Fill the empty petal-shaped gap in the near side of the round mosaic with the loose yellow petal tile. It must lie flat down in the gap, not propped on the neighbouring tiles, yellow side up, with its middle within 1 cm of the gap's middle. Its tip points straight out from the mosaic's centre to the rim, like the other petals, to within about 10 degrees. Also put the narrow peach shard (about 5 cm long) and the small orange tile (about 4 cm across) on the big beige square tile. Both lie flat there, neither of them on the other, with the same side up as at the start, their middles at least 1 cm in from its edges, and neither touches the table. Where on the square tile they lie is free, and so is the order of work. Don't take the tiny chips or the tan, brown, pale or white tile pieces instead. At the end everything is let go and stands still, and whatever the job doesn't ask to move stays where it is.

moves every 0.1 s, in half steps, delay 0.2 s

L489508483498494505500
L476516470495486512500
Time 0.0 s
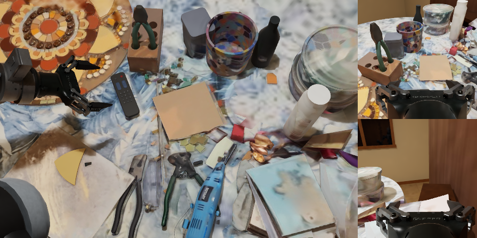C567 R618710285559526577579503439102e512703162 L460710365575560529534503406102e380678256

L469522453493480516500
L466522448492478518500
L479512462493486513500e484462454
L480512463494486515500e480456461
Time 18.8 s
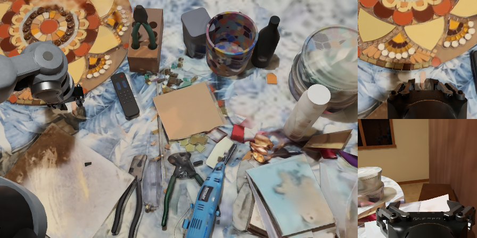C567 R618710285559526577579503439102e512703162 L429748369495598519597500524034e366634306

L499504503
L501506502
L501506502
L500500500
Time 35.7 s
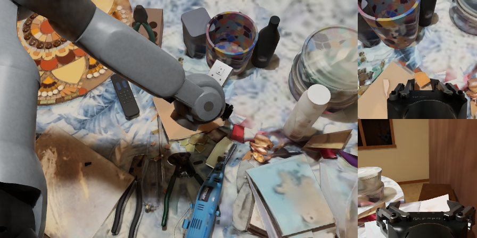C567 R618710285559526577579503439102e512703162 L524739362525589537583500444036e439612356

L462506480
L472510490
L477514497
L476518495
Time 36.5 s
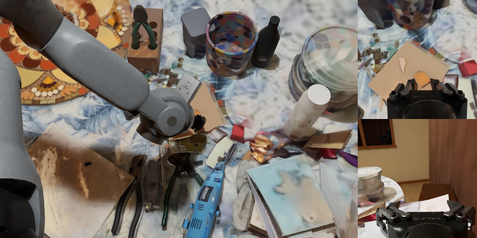C567 R618710285559526577579503439102e512703162 L511744358525589537583500443036e429614355

L492508498
L492508498
L492506498
L491508496
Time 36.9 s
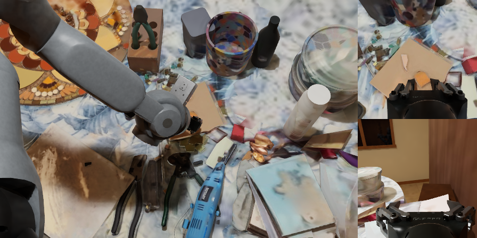C567 R618710285559526577579503439102e512703162 L509745358525589537582500443036e427615355

L495506496
L498502497
hold
hold
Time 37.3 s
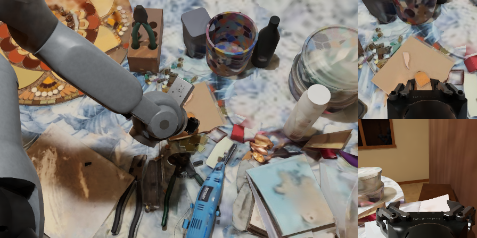C567 R618710285559526577579503439102e512703162 L508746358525589537583500444036e427615355

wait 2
L502500499500500500515
L502500499500500500515
L502496499500500500511
L500492500
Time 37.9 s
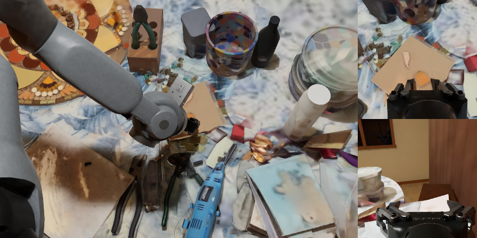C567 R618710285559526577579503439102e512703162 L508746358525589537583500444047e426615355

L501482502
L501472502
L503452501500500500511
L502436499500500500511
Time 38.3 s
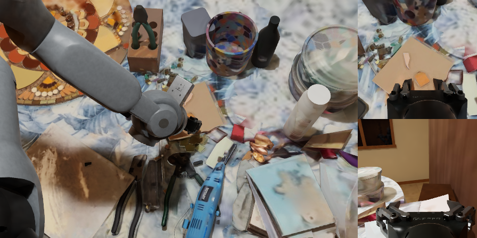C567 R618710285559526577579503439102e512703162 L508743358525589537583500444049e424613354

L504428500499500498517
L505426497499500498512
L505434502502500499512
L506444499502502499507
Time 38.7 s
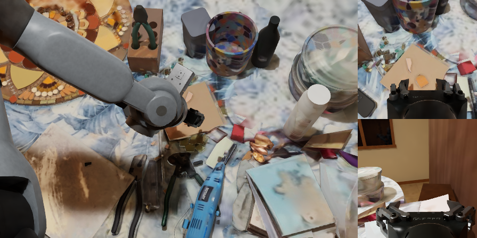C567 R618710285559526577579503439102e512703162 L507730358525590536583500444068e417610352

L503470498
L504490500
hold
hold
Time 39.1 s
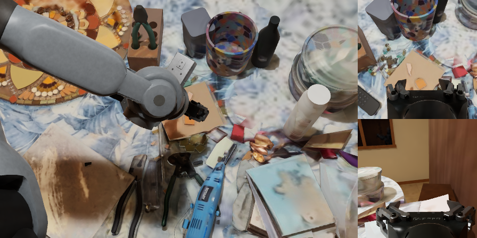C567 R618710285559526577579503439102e512703162 L508723358525589537582500443074e412609350

hold
hold
hold
hold
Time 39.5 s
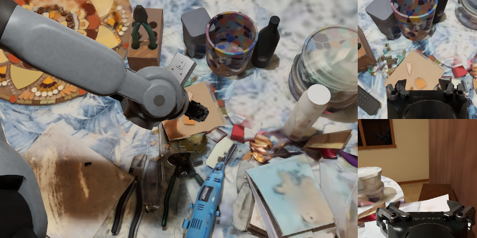C567 R618710285559526577579503439102e512703162 L508723358525590537582500443074e412609350

hold
hold
hold
hold
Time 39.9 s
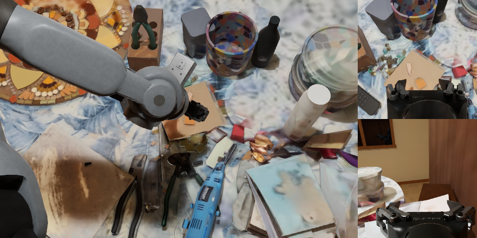C567 R618710285559526577579503439102e512703162 L508723358525590537582500443074e412609350

hold
hold
hold
hold
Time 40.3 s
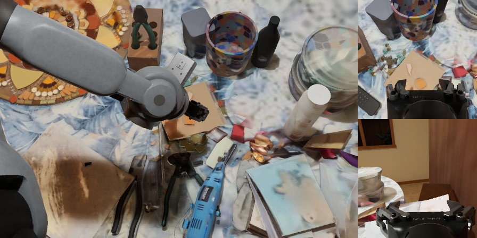C567 R618710285559526577579503439102e512703162 L508723358525589537582500443074e412609350

done
